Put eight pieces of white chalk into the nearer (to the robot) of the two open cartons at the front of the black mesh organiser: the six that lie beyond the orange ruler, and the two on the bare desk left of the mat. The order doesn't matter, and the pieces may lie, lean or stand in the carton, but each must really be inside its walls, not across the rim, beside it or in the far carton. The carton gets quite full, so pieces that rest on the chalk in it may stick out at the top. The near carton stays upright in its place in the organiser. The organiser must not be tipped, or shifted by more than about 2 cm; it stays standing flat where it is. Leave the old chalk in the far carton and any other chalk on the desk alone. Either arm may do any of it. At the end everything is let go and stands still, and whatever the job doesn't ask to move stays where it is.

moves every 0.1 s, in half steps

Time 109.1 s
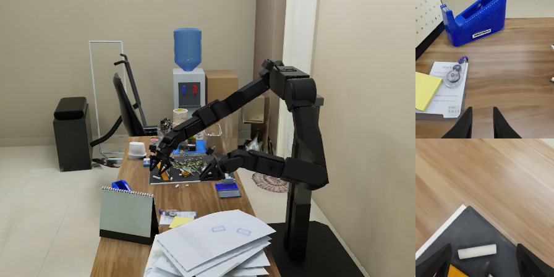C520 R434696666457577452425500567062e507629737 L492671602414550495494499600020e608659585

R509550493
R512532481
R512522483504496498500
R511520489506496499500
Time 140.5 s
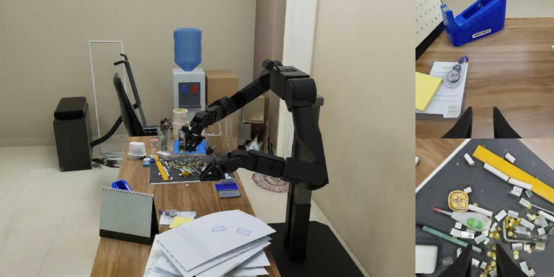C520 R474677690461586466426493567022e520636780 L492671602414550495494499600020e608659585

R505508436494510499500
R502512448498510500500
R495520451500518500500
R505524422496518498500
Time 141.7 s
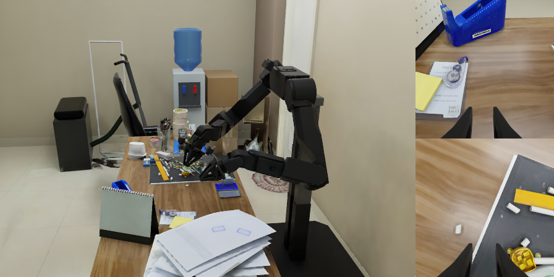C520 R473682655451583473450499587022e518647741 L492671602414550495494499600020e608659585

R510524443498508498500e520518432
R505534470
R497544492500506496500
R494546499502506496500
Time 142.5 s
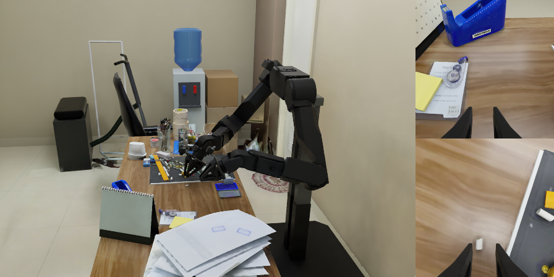C520 R473691647449582475453498588022e522650730 L492671602414550495494499600020e608659585

R505522492
R505522492
R505522494
R505516494e499498494
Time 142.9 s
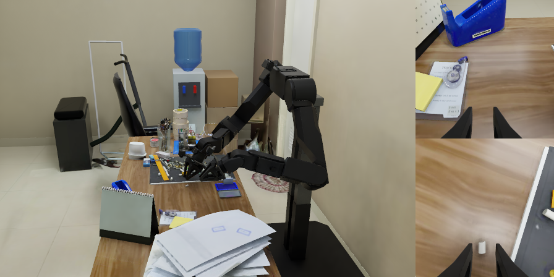C520 R473693646449582475454499589022e523651728 L492671602414550495494499600020e608659585

R504510496e496496498
R500504500
hold
R496500500
R496500500
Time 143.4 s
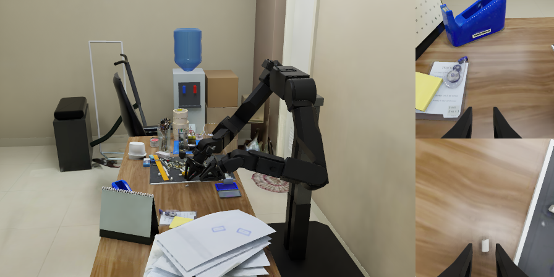C520 R474695646450583475454499589022e523651728 L492671602414550495494499600020e608659585

hold
hold
hold
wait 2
R500516498
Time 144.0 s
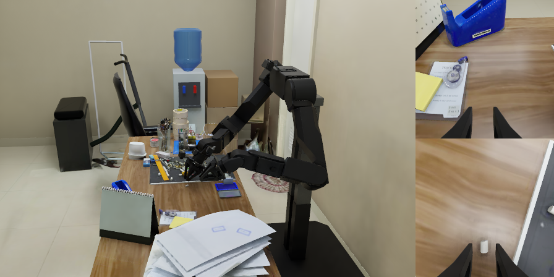C520 R473695646450583475454499589022e523650727 L492671602414550495494499600020e608659585

R500536500
R504548502
R509554507
R513546506
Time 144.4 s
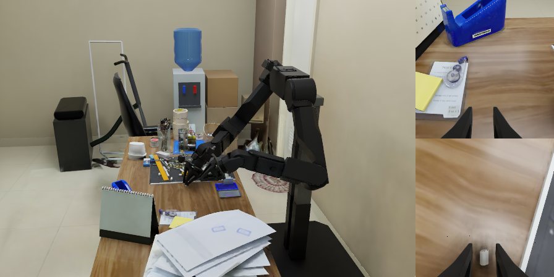C520 R472700645449582475454498589022e524651726 L492671602414550495494499600020e608659585

R511532505
R508516503
R508512501
R510510501
R508510503
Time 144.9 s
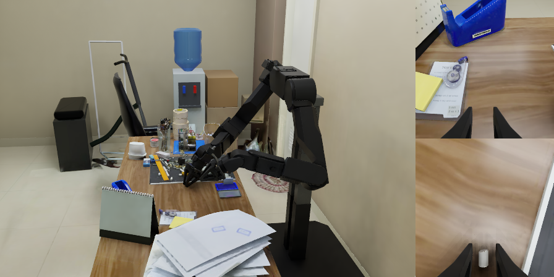C520 R472702645449582475454498589022e525652726 L492671602414550495494499600020e608659585

R508510501498500496484e497498506
R508510501498500496483e497498506
R501504506502500502493
R499502506500500502506
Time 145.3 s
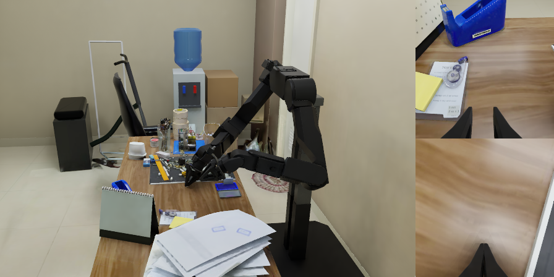C520 R473703645450583474454500589000e525652726 L492671602414550495494499600020e608659585

R500502504500500500506
R504504502500500500505
hold
R502502502
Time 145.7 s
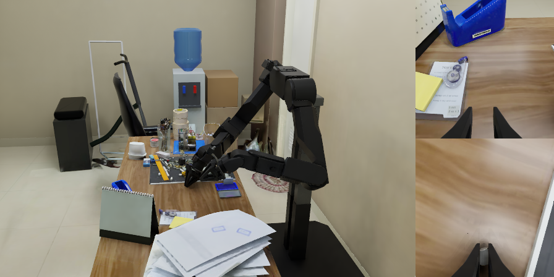C520 R473703645450582474454500589008e525652726 L492671602414550495494499600020e608659585

R502502504
R500502504
R492494501500500502500
R484486500498500504500
R478478500497500506500
R474474501499502506500
R474442499499502506500
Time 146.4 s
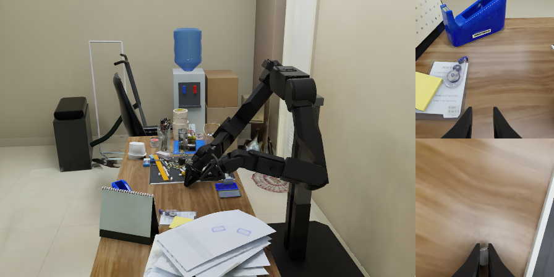C520 R473702645449582474454499589008e524651726 L492671602414550495494499600020e608659585

R478412498
R481424492495498508500
R487456491495496508500
R492488501
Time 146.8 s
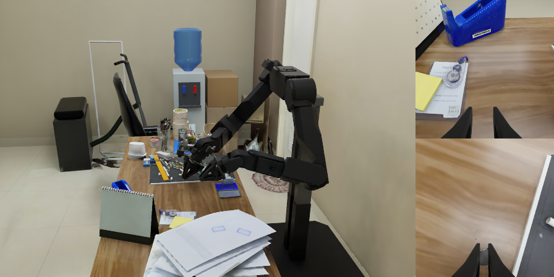C520 R471692644448581473454500589008e521648727 L492671602414550495494499600020e608659585

R492492503
R492492503
R492490499
R494492501
R494492501
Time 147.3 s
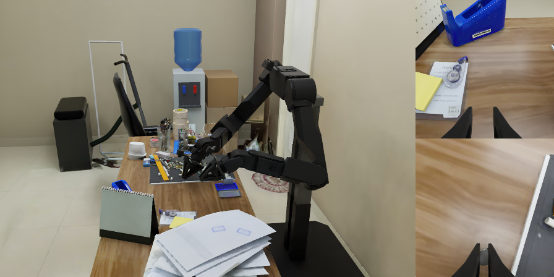C520 R471692645448581473454500589008e521648727 L492671602414550495494499600020e608659585

R494492499
R494494499
R496496500
hold
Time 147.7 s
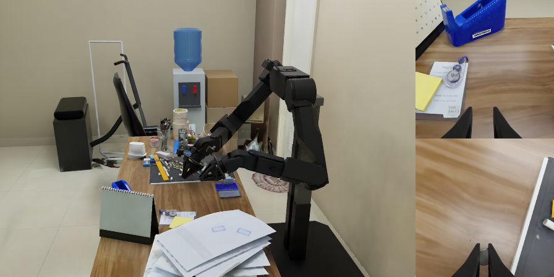C520 R470692645447581473454499589008e520648729 L492671602414550495494499600020e608659585

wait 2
R501484526502492500500
R504468551504486500500
R500460572504482502500
R504462569504480502500
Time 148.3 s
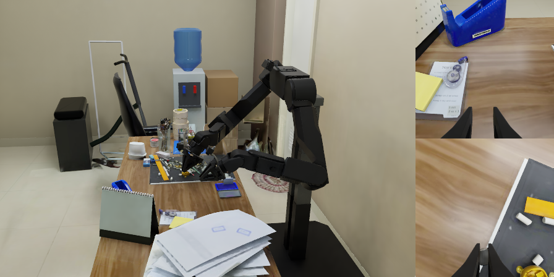C520 R470686655450581471446496584008e518646740 L492671602414550495494499600020e608659585

R514462560504478500500
R515476532500486498500
R510482537500486498500
R515488548502482496500
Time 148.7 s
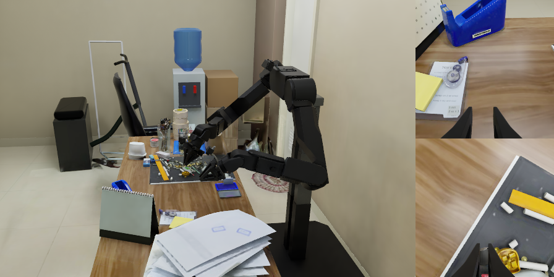C520 R472682664454582467436495577008e516643752 L492671602414550495494499600020e608659585

R506480575504482498500
R500488556502490498500
R505486547500490500500e510494553
R511486547500482498500e514492560
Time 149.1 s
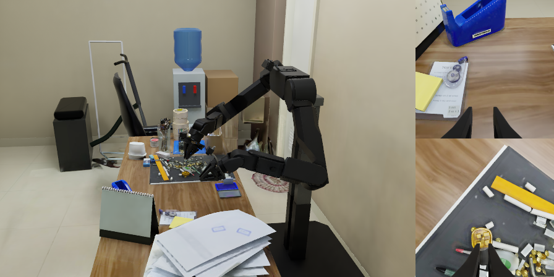C520 R472679675457583464428492569008e516639766 L492671602414550495494499600020e608659585

R510488572502482496500
R501500564504494496500
R502496553502492498500
R511486545500482498500
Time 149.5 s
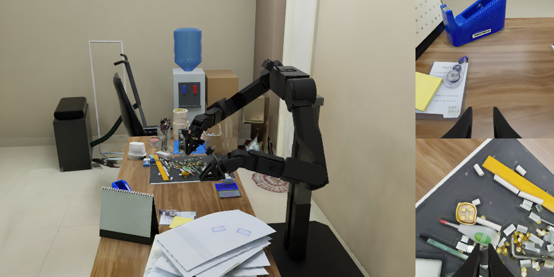C520 R474679687463585463421491560008e519636777 L492671602414550495494499600020e608659585

R506484571502482498500
R491488563502494498500
R496488554502492498500
R509486547500482498500
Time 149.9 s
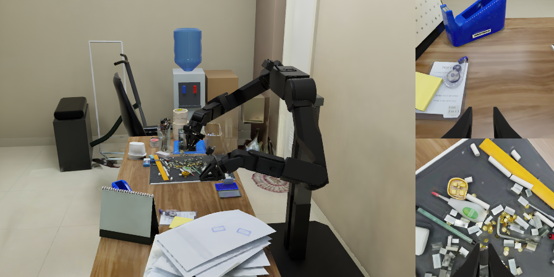C520 R474677698468586461414491551008e522630788 L492671602414550495494499600020e608659585

R502486575502484498500e528472559
R495494564504494498500e523482543
R496494552502494498500
R508498553502484496500
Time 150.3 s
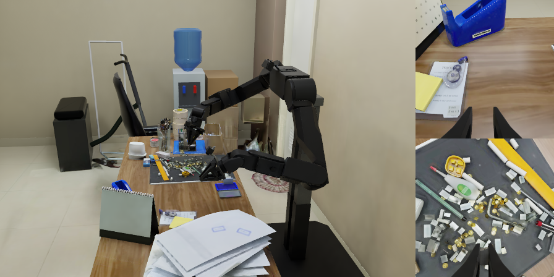C520 R475675709472587459409490540008e525625797 L492671602414550495494499600020e608659585

R499494580504486496500
R488496569504496496500
R491500559504496496500
R502498559502486496500
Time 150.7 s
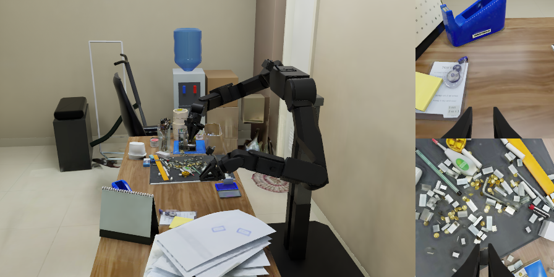C520 R476673720477588459405489530008e529619804 L492671602414550495494499600020e608659585

R499494582504486496500
R490500571506498497500
R491502561504496496500e518486520
R504500559502486496500e518486520
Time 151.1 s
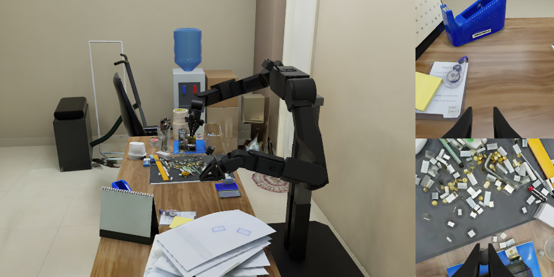C520 R477672732483590459402490519008e533613810 L492671602414550495494499600020e608659585

R493494578504490498500
R490498569506498499500
R485494563504496500500
R497494562502486498500
